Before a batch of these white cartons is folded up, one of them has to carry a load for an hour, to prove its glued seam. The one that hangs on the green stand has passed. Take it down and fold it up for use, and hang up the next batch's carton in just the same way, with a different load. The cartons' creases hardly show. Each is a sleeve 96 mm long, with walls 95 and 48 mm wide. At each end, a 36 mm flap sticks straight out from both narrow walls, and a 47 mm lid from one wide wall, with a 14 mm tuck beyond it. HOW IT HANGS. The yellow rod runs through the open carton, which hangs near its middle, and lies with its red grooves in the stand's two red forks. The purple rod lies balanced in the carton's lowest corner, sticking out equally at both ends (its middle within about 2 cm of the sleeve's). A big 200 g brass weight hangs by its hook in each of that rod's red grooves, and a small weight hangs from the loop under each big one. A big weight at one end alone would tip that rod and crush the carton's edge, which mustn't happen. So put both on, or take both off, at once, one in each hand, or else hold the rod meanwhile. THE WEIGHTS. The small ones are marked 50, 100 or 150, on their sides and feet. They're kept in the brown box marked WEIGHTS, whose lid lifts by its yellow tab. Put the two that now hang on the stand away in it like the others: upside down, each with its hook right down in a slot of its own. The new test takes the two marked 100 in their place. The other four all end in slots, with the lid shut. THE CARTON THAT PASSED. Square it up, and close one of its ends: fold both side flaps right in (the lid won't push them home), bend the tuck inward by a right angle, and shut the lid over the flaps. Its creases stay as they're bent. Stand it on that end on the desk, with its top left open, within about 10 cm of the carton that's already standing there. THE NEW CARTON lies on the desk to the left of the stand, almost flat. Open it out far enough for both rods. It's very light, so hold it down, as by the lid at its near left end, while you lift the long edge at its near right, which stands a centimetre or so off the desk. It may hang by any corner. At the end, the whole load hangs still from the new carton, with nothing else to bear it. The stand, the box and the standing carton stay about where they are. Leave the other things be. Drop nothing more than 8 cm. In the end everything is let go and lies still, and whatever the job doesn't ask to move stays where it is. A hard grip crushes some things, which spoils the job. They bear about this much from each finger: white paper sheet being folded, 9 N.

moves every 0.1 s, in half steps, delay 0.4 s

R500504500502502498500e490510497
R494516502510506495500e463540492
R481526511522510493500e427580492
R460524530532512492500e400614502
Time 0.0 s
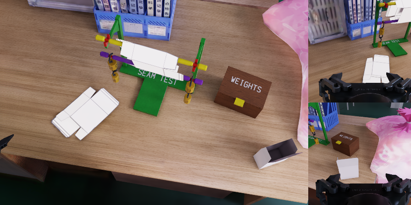C568 R622731274486556582599501516102e585699137 L394731328544558569583503444102e371700187

R437506558542510492500e387636522
R418474581550508493500e384638545
R413444589552506497500e393626560
R422430579546504497500e415598561
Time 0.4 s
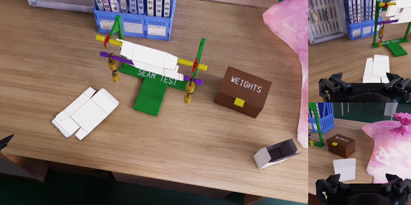C568 R620736276495546589599493509102e574712137 L394731328544558569583503444102e371700187

R449442553530502498500e446560545
R475472521512500501500e477526521
R494492504
hold
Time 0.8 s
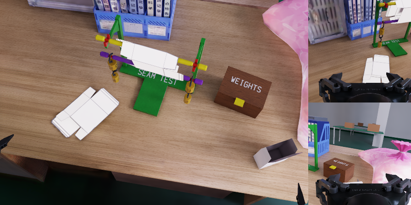C568 R605729292502515599599486500102e556733144 L394731328544558569583503444102e371700187

hold
hold
R498502506e500504504
R491514521498498496500e511512511
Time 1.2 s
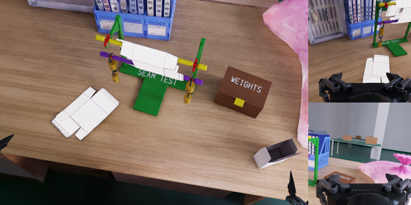C568 R602725295502509600599487500102e552740149 L394731328544558569583503444102e371700187

R482528541498494492500e527520522
R471540562495490490500e546528533
R462550578493486486500e561532545
R449556591491482480500e571534556
R442564599488480473500e580534566
R434564602488478467500e584528573
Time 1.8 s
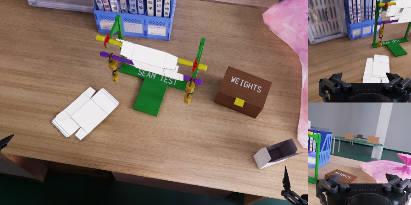C568 R599730302499512599598481503102e556743154 L394731328544558569583503444102e371700187

R428564602490476461500e589520579
R429564596491476452500e589512581
R435564588491478448500e587502581
R442560577493478446500e585494579
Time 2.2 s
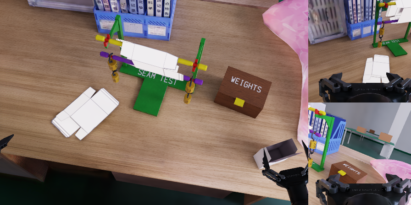C568 R588743321489521597591463518102e571749166 L394731328544558569583503444102e371700187

R456556567495478442500e580484576
R471552556497482442500e574478568
R483544545499484448500e565474558
R490538535499486454500e555472549
